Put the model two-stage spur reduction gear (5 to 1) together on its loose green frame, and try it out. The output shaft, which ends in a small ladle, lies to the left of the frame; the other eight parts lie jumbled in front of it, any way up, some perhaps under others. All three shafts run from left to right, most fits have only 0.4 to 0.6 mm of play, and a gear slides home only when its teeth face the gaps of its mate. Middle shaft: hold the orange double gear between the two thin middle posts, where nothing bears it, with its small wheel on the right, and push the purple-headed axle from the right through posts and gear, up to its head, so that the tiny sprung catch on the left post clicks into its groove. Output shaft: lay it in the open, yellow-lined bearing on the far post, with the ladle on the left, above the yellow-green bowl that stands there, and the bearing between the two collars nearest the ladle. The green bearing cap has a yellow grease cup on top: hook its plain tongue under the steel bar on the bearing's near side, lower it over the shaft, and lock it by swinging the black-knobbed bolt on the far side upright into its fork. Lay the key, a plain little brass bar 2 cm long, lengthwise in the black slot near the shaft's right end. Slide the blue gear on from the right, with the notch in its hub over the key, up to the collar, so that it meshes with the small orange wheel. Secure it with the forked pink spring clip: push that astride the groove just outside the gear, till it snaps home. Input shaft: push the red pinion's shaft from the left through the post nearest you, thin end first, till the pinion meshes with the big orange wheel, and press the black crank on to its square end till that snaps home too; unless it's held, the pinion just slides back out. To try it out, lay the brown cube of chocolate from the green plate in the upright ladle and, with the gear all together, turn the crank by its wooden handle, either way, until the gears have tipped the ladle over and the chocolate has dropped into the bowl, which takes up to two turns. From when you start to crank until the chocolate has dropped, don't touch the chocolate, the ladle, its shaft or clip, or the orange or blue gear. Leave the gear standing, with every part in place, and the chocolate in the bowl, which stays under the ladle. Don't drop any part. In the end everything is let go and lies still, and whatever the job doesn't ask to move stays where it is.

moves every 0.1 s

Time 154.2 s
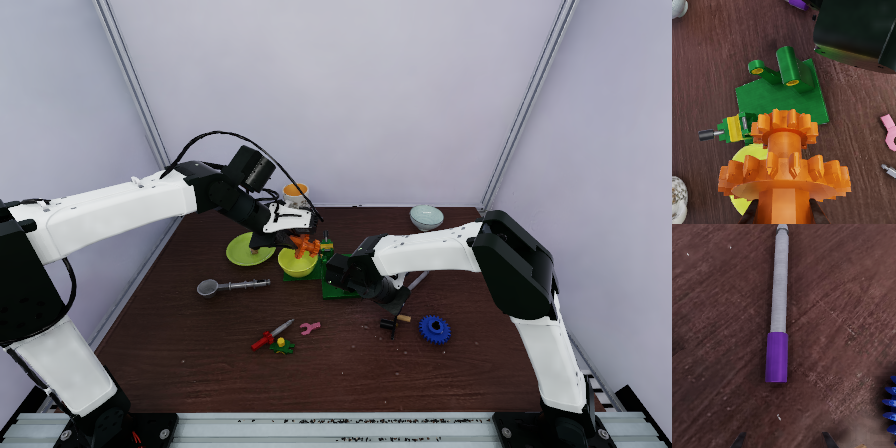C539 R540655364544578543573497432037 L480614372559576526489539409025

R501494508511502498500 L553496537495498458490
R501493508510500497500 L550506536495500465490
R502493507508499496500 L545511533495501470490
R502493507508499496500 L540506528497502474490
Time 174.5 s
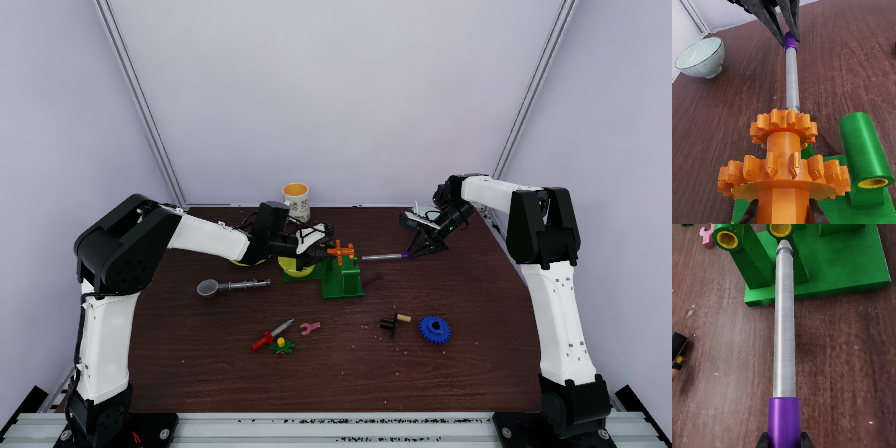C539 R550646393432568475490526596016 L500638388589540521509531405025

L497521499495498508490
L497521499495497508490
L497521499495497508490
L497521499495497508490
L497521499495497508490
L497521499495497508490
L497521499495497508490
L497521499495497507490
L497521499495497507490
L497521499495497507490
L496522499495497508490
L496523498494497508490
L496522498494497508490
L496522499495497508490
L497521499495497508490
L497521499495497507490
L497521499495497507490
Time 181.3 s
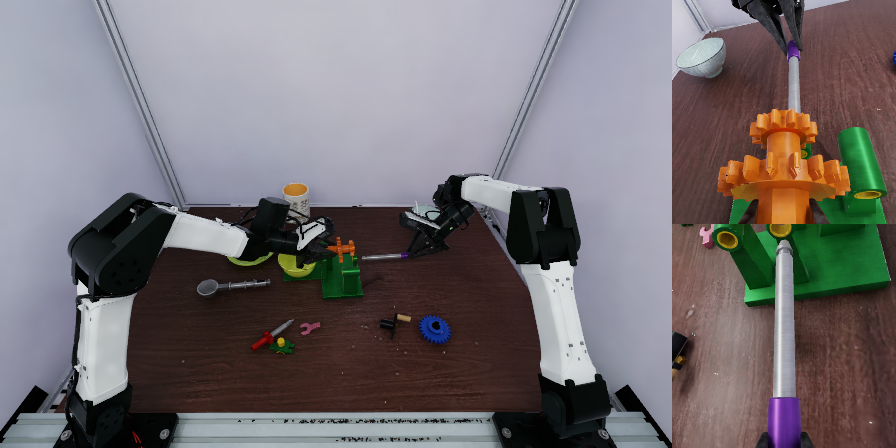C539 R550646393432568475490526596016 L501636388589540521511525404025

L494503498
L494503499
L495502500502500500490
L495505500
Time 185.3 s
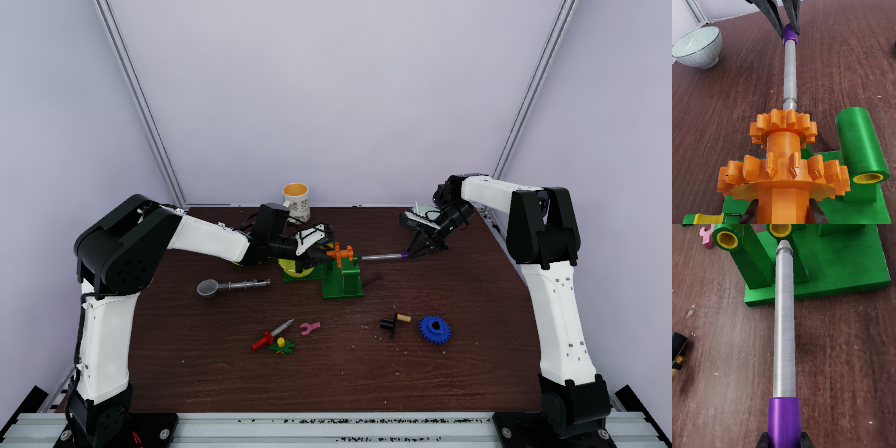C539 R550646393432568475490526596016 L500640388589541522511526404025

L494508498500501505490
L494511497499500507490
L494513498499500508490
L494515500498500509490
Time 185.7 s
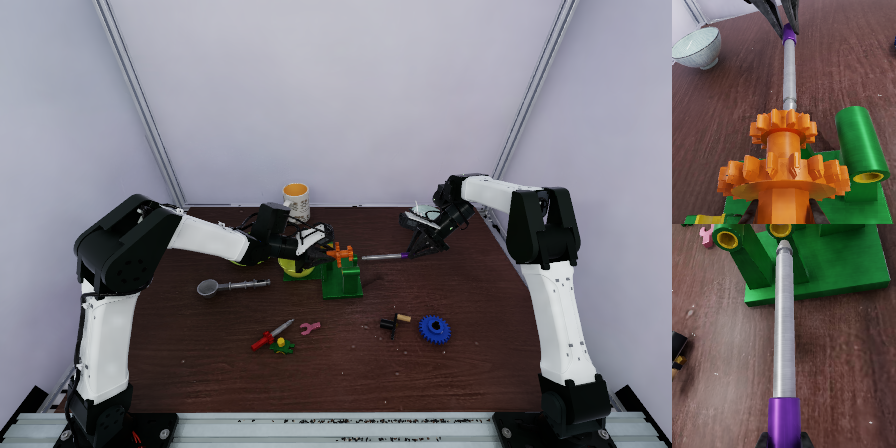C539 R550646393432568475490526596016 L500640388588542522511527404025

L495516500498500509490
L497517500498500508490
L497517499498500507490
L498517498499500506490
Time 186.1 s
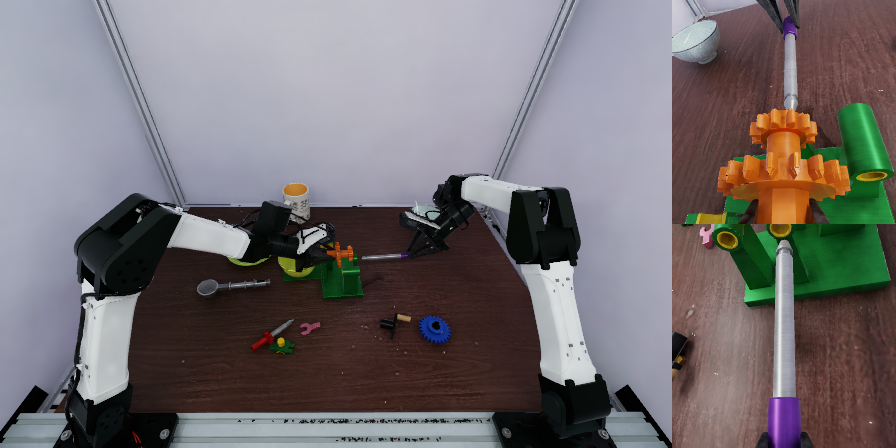C539 R550646393432568475490526596016 L500640388587544522510526404025

L498517498499500505490
L498517498499500505490
L498517498499500505490
L498517498499500505490
L498517498499500505490
L498517498499500505490
L498517498499500505490
L498517498499500505490
L498517498499500505490
L498517498499500505490
L498517498499500505490
L498517498499500505490
L498517498499500505490
L498517498499500505490
L498517498499500505490
L498517498499500505490
L498517498499500505490
L498517498499500505490
L498517498499500505490
L498515498499501504490
L498513498499501503490
L497511498
L495509499499501501490
L494507499499500500490
L493505499500500499490
L492503499
L491502499500500498490
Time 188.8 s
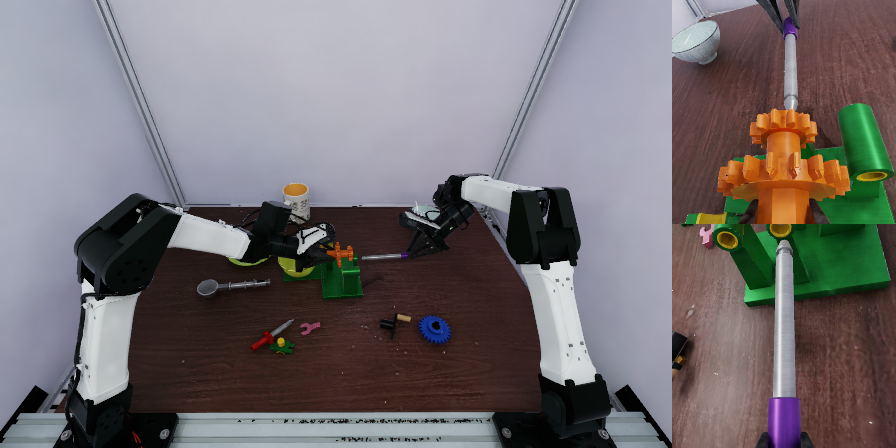C539 R550646393432568475490526596016 L500640388587544522510527404025

L491502498
L492502497
L493503496
L492504496
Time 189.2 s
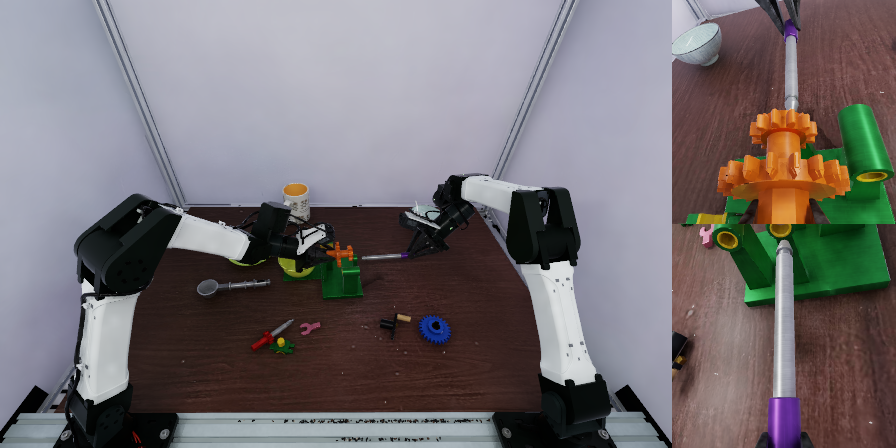C539 R550646393432568475490526596016 L500640388588543522511527404025

L493507496499501502490
L494509495498501504490
L495512496497501506490
L496514496497500507490
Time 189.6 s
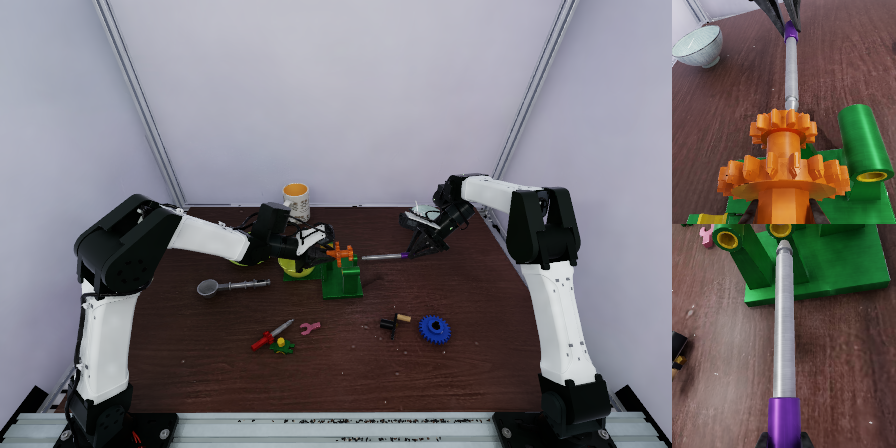C539 R550646393432568475490526596016 L500640388588542522511528405025

L497515497497500508490
L497516498497500508490
L497517499497500508490
L498517498498500507490
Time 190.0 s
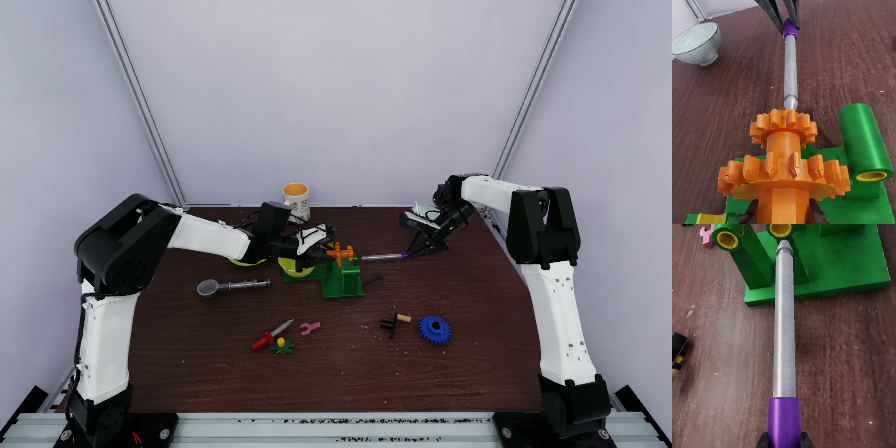C539 R550646393432568475490526596016 L500640388587544522510527404025

L498517498498500507490
L498517499498500506490
L498517498498500506490
L498517499498500506490
L498517499498500506490
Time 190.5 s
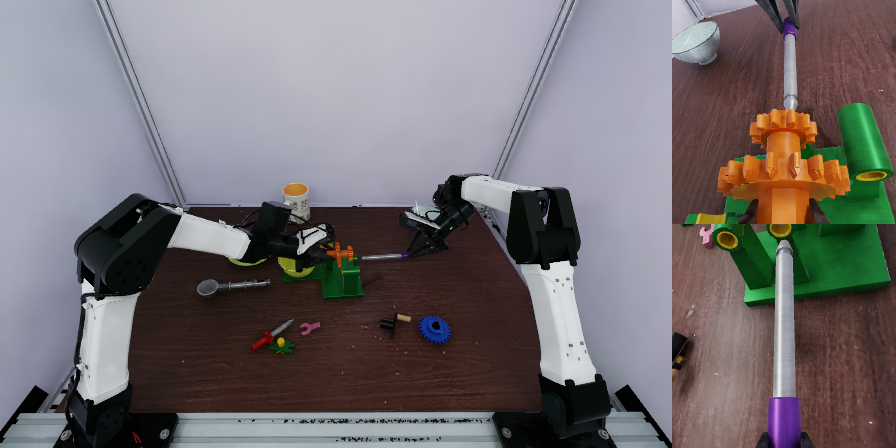C539 R550646393432568475490526596016 L500640388587544522510527404025

L498517499498500506490
L498517499498500505490
L498517499498500505490
L498517499498500505490
L498517499498500505490
L498517499498500505490
L498517498498500505490
L498517499498500505490
L498517499498500505490
L498517499498500505490
L498517499498500505490
L498516499498500505490
L498516499498500505490
L498517499498500505490
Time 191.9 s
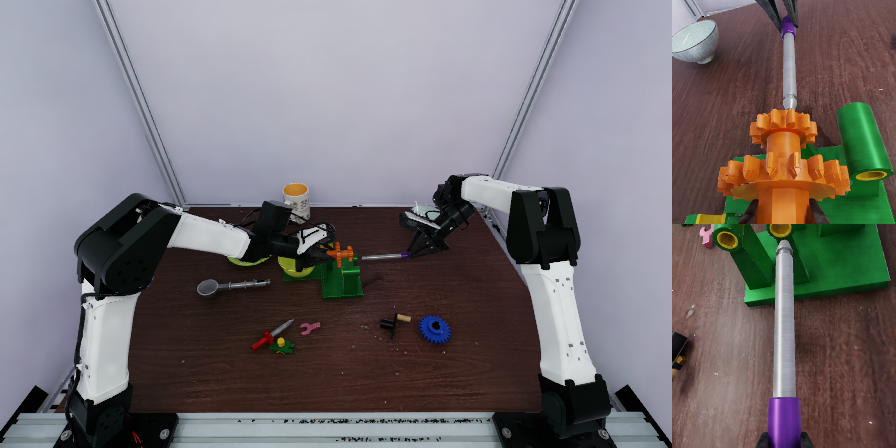C539 R550646393432568475490526596016 L500640388587545521510527404025

L498515499498500504490
L498512499498500502490
L497510499
L495508499499500500490
L494506499
L493504499499500498490
L492503499
L491501498499500497490
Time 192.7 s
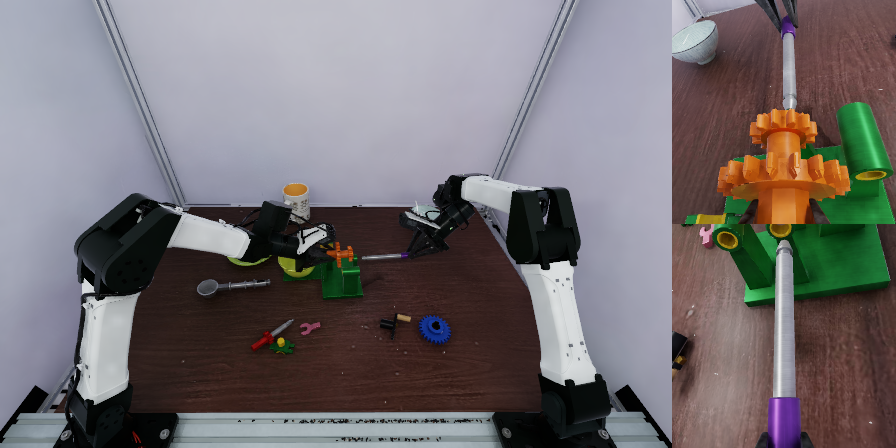C539 R550646393432568475490526596016 L500640388587544521509527404025

L492501497
L492501497
L492502497
L491503497498499499490
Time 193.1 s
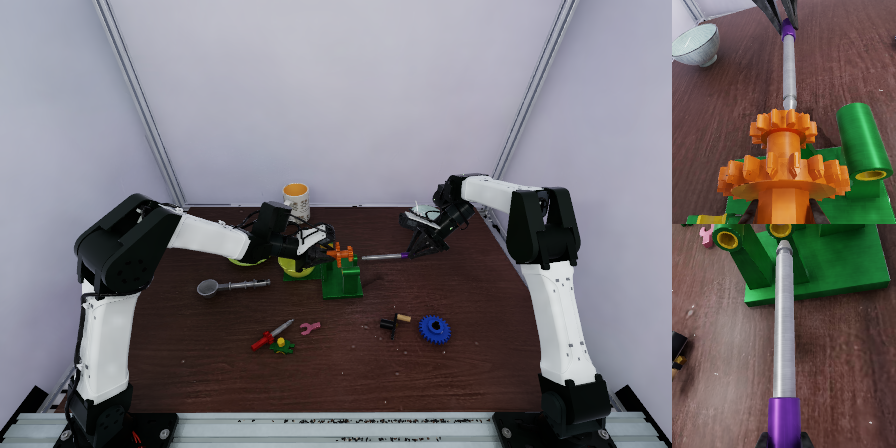C539 R550646393432568475490526596016 L500640388588543522510528405025

L492506496497499501490
L493508496497499503490
L494511496497499504490
L495513497497499506490
L495514498496499506490
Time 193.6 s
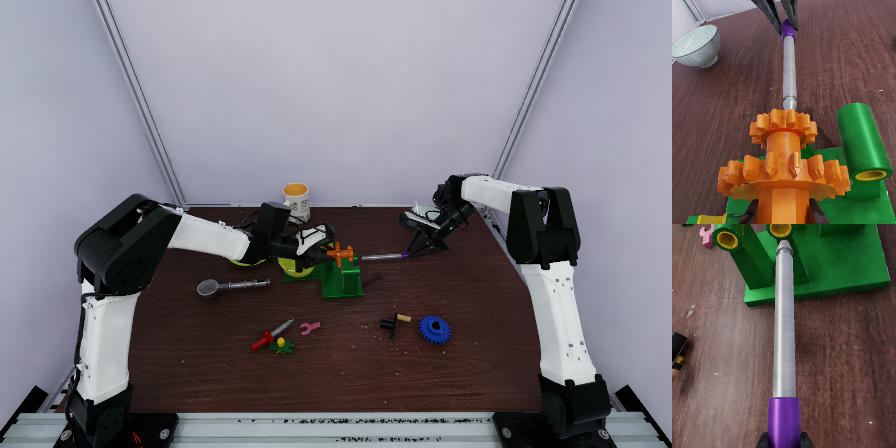C539 R550646393432568475490526596016 L500640388588543522510528405025

L496515499496499506490
L497516499497499506490
L498516499497499506490
L498516499497499505490
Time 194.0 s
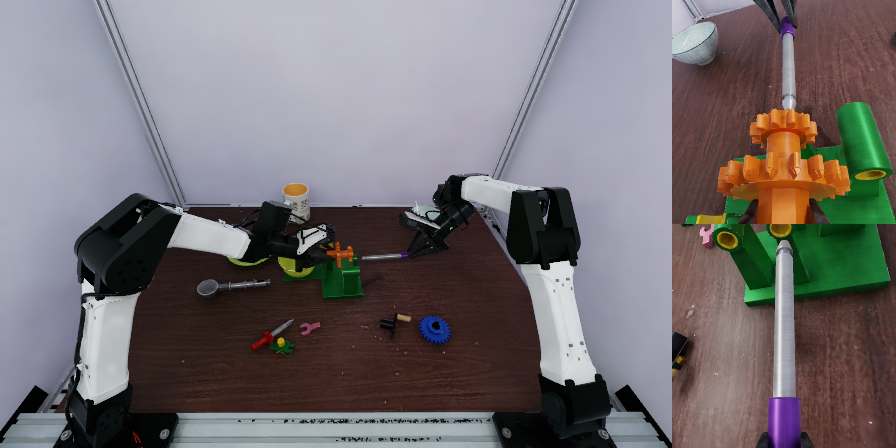C539 R550646393432568475490526596016 L500640388587545521509528404025

L498516499497499505490
L498516499498499505490
L498516499498499505490
L498516499498499504490
L498516499498499504490
L498516499498499504490
L498516499498499504490
L498516499498499504490
L498516499498499504490
L498516499498499504490
L498516499498499504490
L498516499498499504490
L498516499498499504490
L498516499498499504490
L498516499498499504490
L498516499498499504490
L498516499498499504490
L498516499498499504490
L497517497494500504490
L496517495490500504490
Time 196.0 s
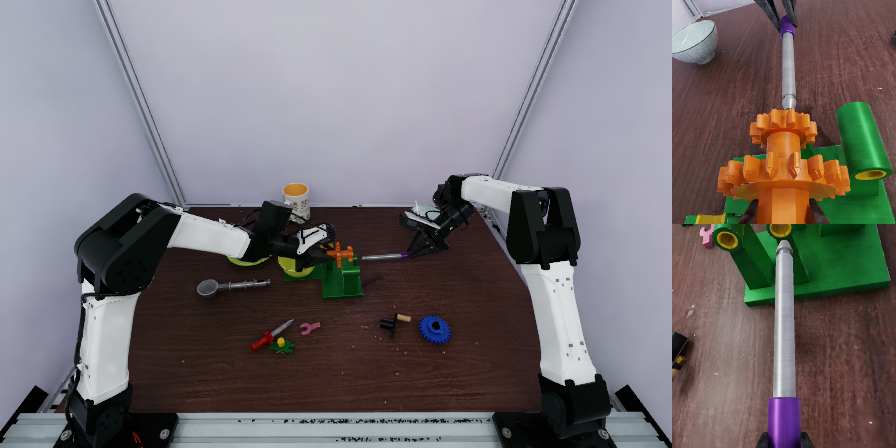C539 R550646393432568475490526596016 L500640388587545521509527404025

L496515494485500504490
L496513493480500504490
L496509494478500503490
L496505495478500502490
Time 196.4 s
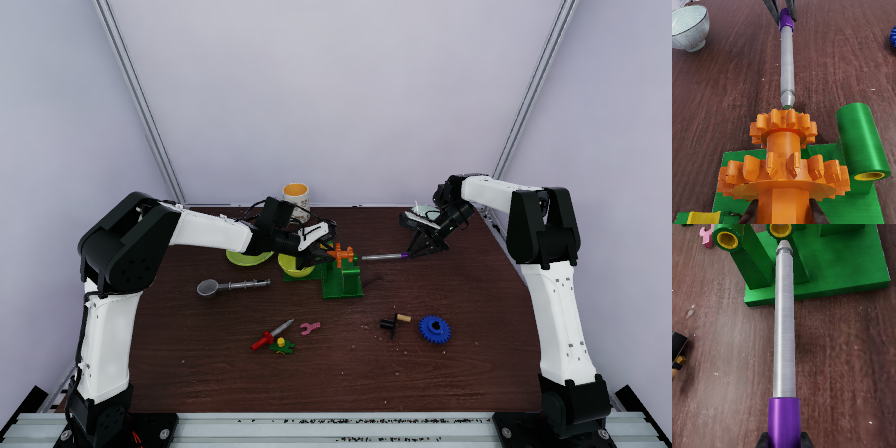C539 R550646393432568475490526596016 L500641388585549516509517402025

L497501496481501501490
L497498498485501499490
L498497498489501499490
L499497497492501498490
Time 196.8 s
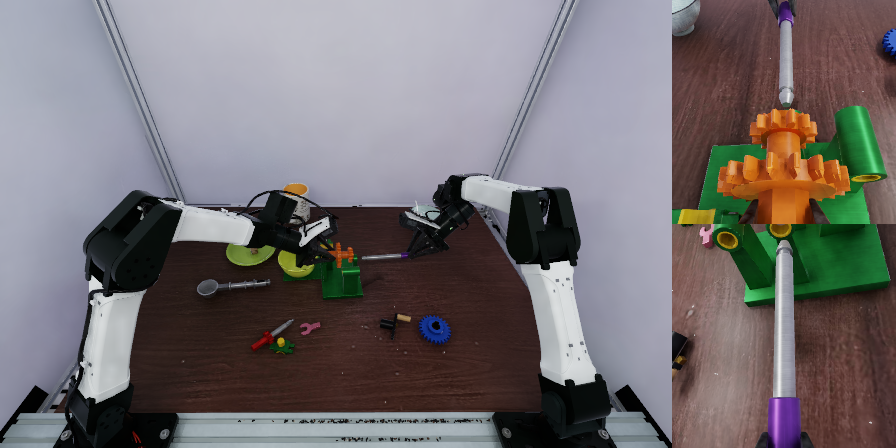C539 R550646393432568475490526596016 L500641388584553512509507401025

L500498496494501497490
L499498497495501497490
L499500498495501498490
L499502498496501498490
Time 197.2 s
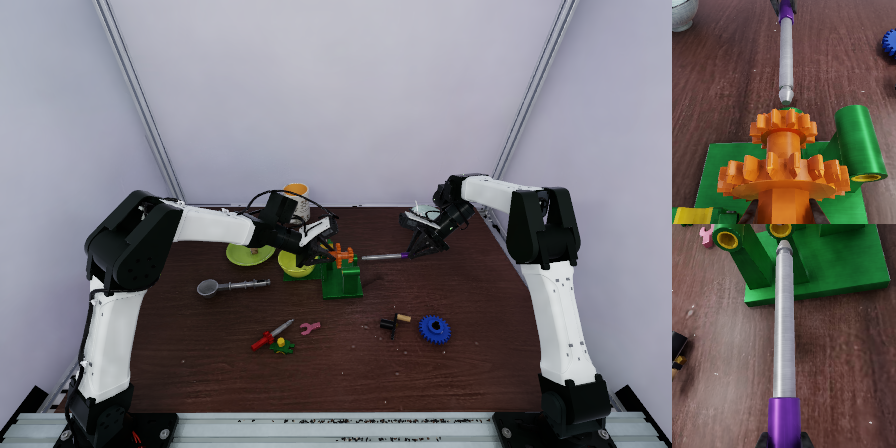C539 R550646393432568475490526596016 L500642388584553511510505401025

L500502497497502498490
L501502498498502498490
L501504498498502497490
L501506498498502497490
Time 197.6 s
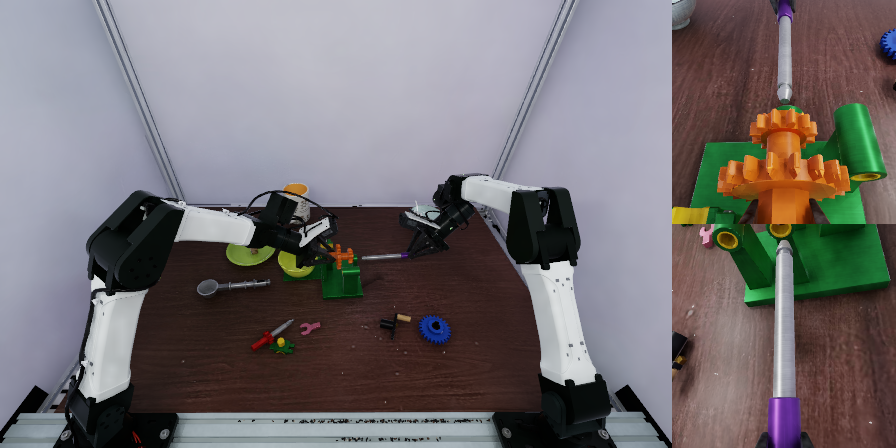C539 R550646393432568475490526596016 L500642388585552510510503401025

L500507498498502497490
L500509498
L499510499
L498510499
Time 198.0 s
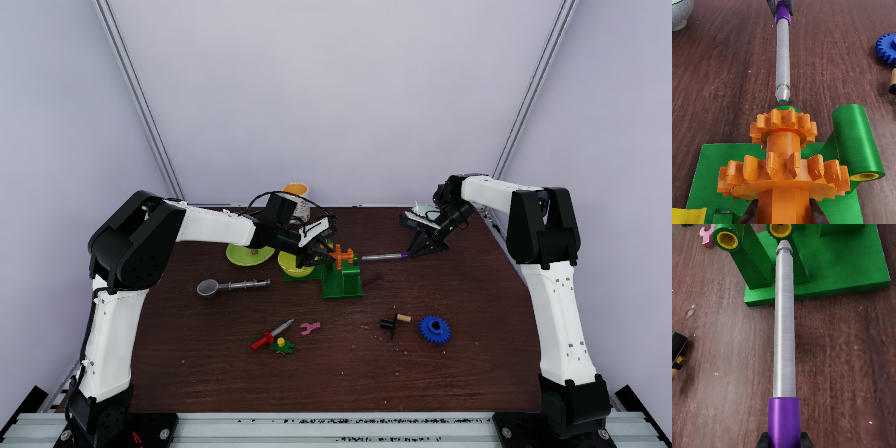C539 R550646393432568475490526596016 L500643388586551508509501400025

L498510500
L498509500
L498508500
L498508500
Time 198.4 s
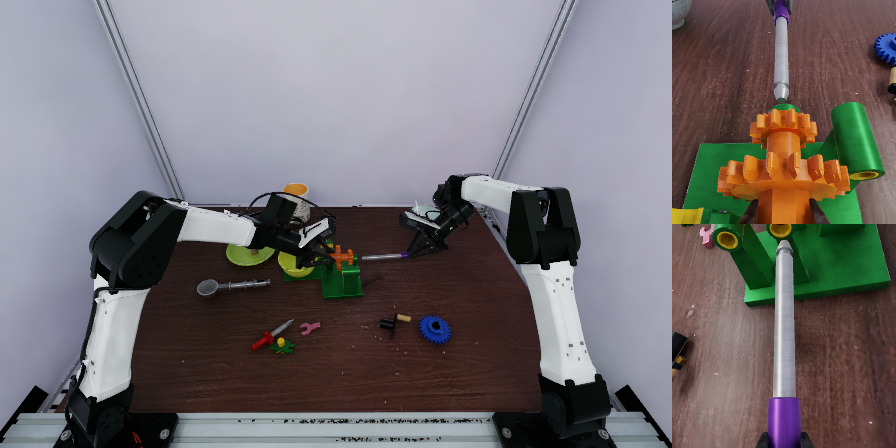C539 R550646393432568475490526596016 L500643388586551508508501400025

L498507500
L498507501
L498506501
L498503501
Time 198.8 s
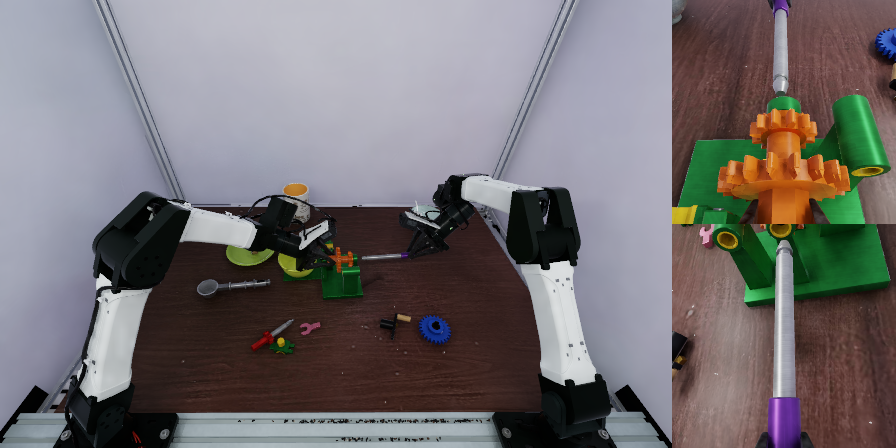C539 R550646393432568475490526596016 L500645388586551507508500400025

L498500500
L498499500
L498498500
L499498499
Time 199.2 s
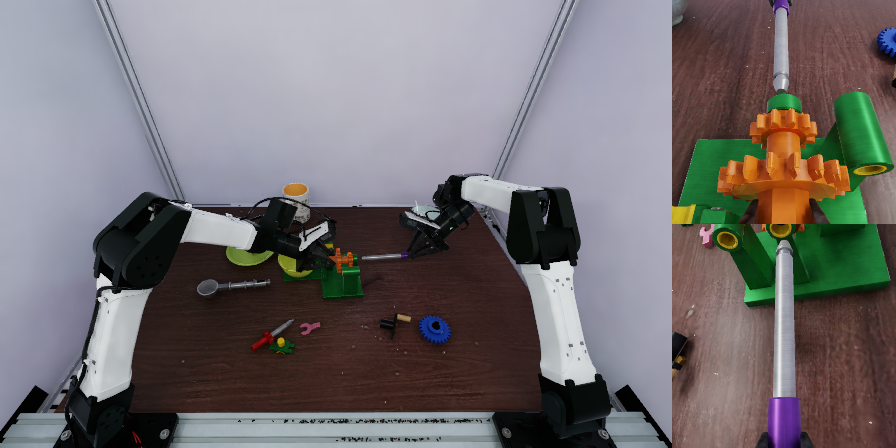C539 R550646393432568475490526596016 L500646388586551508508501400025

L499498499
L500497498
L499497499
L500498499
L499498499
L500498498
R499500500 L500498499
R498499500 L500498499
R495499499 L499498499
R492499499 L500498499
R491499498 L500498499
R489498497 L500498499
R491498497 L499498500
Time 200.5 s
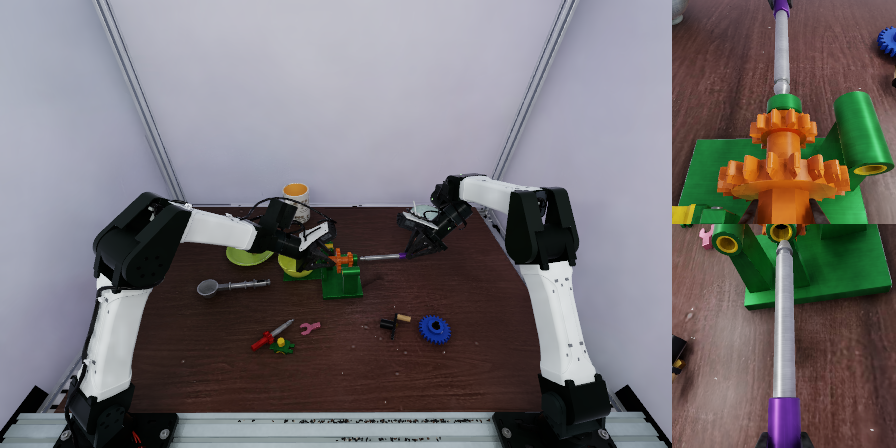C539 R548646393432569474490526596016 L500646388586551508509501400025

R494498498 L499498500
R496498498 L500498500
R497497498 L501497499
R497497498 L501497500
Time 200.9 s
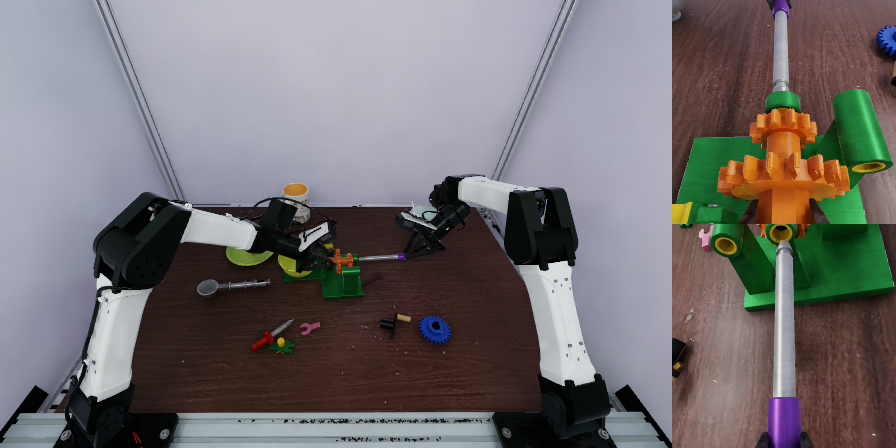C539 R548646392432569474490526596016 L500646388586551508508501400025

R497497498 L500497500
R497496499 L500497501
R497497499 L501497500
R498498500 L501497500
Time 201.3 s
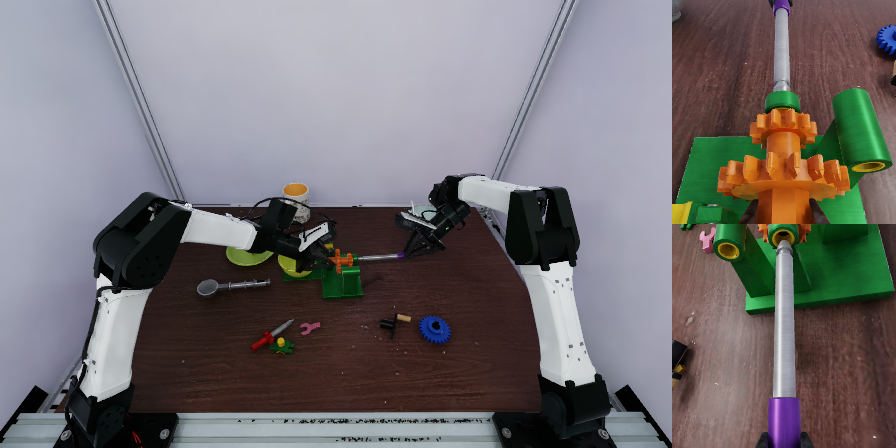C539 R547645392432569475490526596016 L500646387586551508508501400025

L501497500
L500497501
L500497501
L501498500
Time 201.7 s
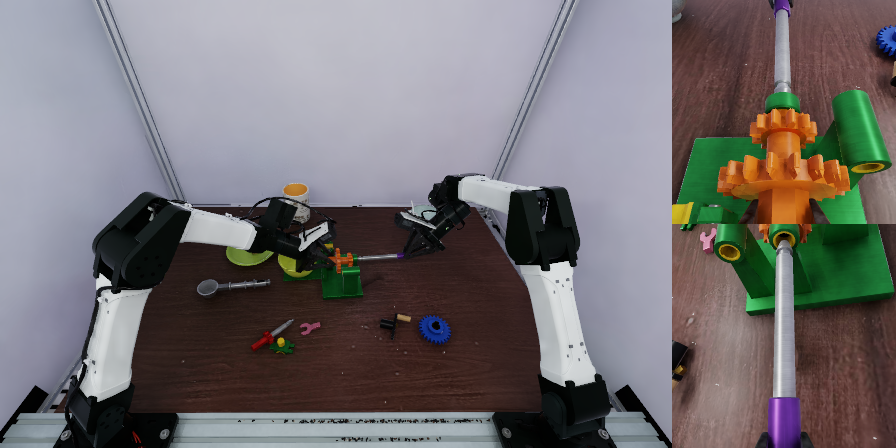C539 R547645392432569475490526596016 L500646388586551508508501400025

L501498500
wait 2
R499501500 L501498500
R498501501 L501498499
R496501500 L501497499
R494501500 L501497500500500499490
R493501500 L500498500
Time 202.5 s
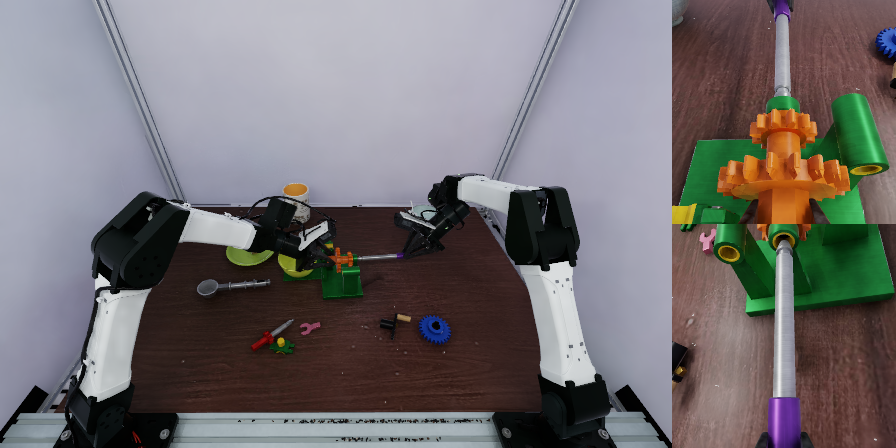C539 R546645392432569475491526596016 L500645388586551508508502400025

R492501500
R494501500
R496501500
R498501500
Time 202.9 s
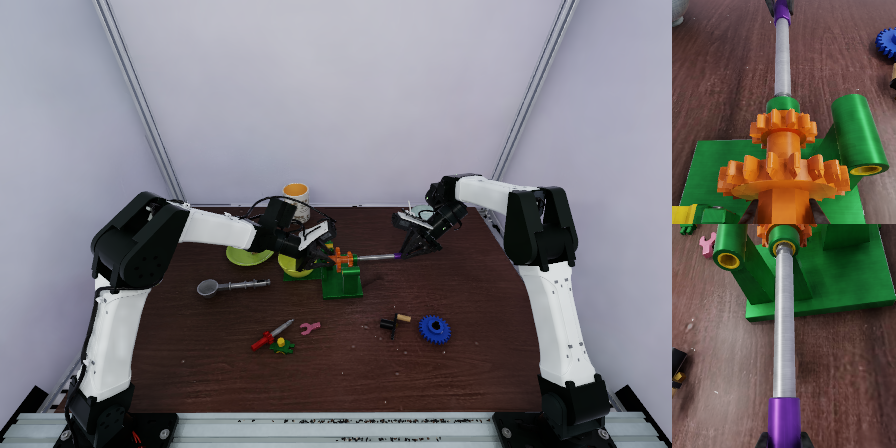C539 R545645392432569475490526596016 L500645388586551508508502400025

hold
hold
hold
hold
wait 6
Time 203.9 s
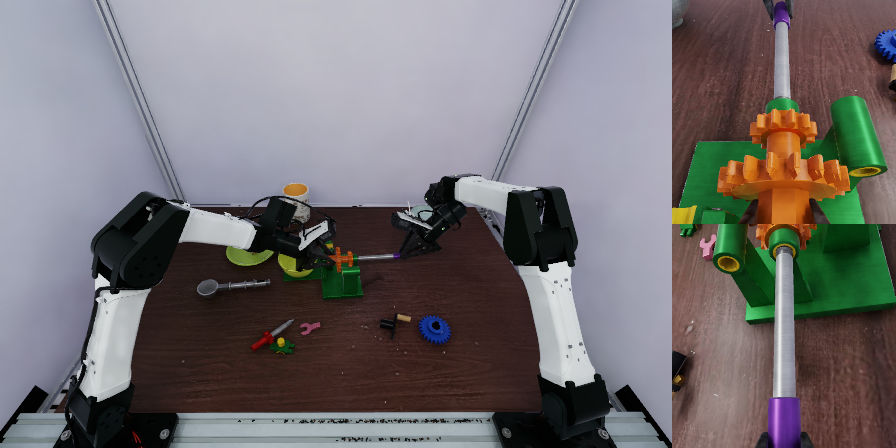C539 R544645392431568475490526596016 L500645388586550508508501400025

hold
R499501500
R498501501
R494501501
R492500501
R490500500
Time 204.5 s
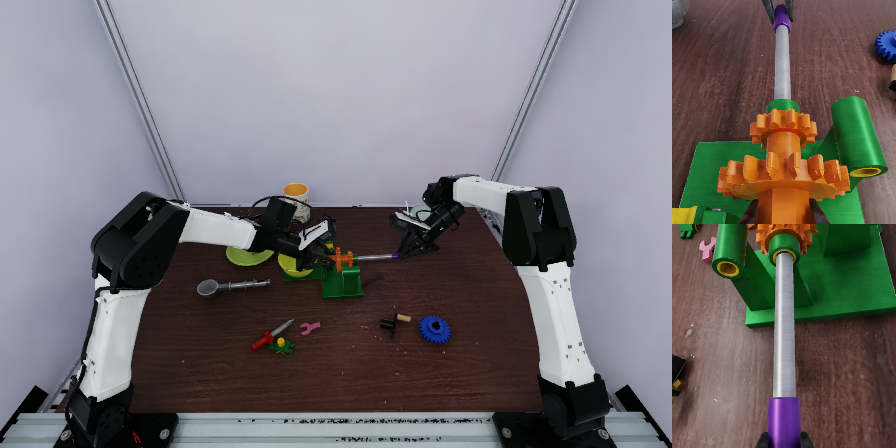C539 R542645392431568475490526596016 L500645388586550508508501400025

R489500500
R492500500
R494500500
R498500500
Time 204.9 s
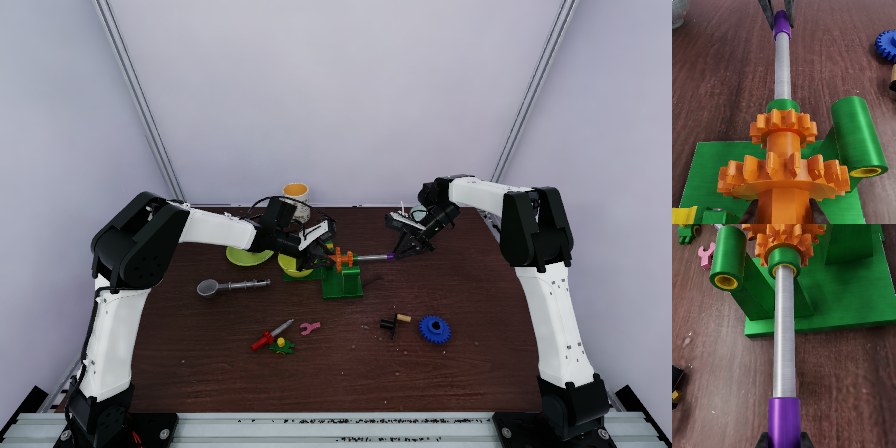C539 R540645391431568475490526596016 L500645388586550508508501400025

hold
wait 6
R498500501
R496500501500501500490
R491500501
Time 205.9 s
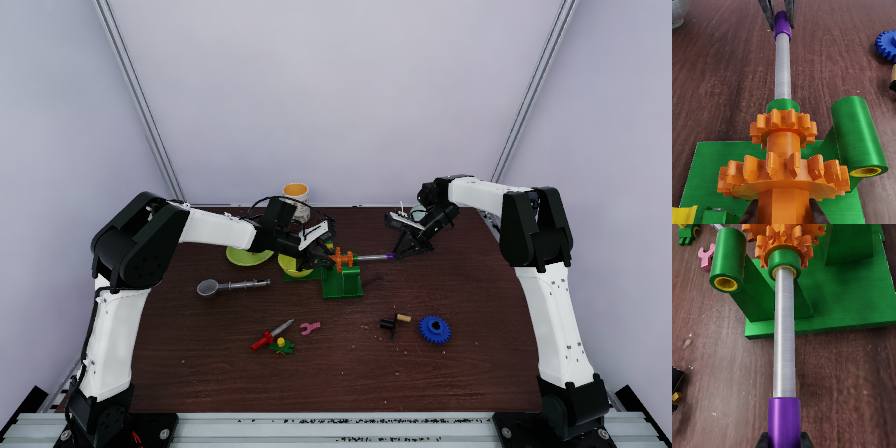C539 R539645391431568475491526596016 L500645388586550508508501400025

R486500501
R482500501
R480500501
R481500501
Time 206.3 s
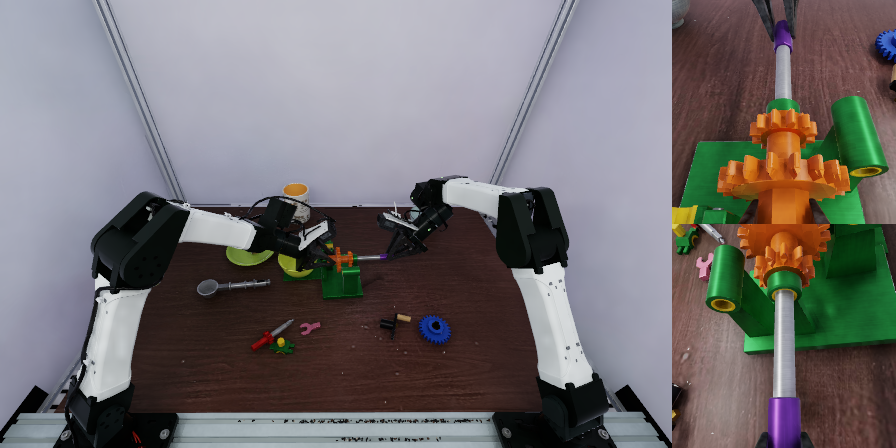C539 R534645391431568475491527596016 L500645388586550508508502400025

R481500500
R482500500
R483500500
R486500500
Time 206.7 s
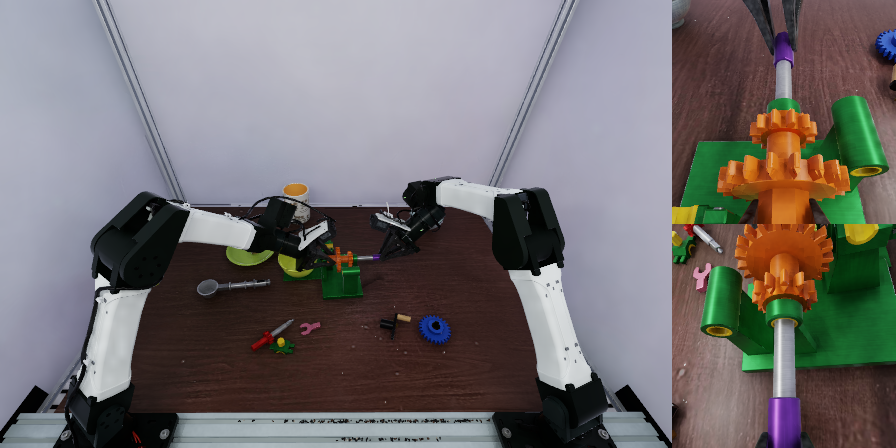C539 R530645390431568475491526596016 L500645388586550508508502400025

R487500500501499500490
R488500499
R488500499
R488500499
R487500499
R485500499
R483500499
R481500499
R478500499
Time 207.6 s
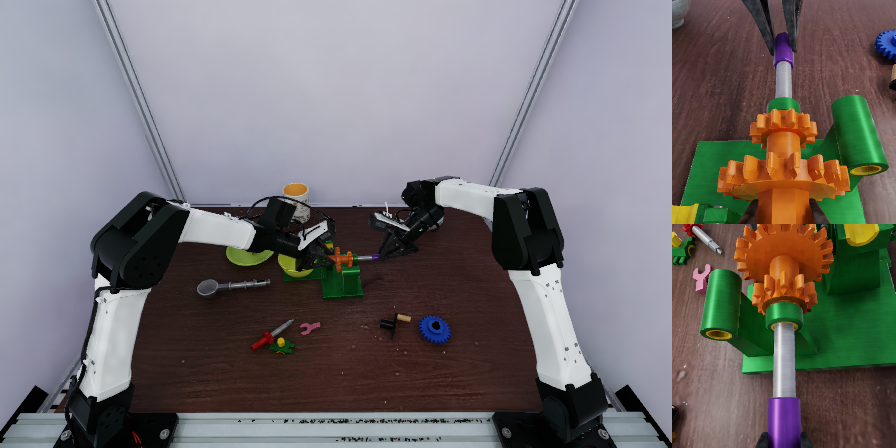C539 R529645390431568475492527596016 L500645388586550508508502400025

R477500498
R476500498
R476500498
R475500497500498502490
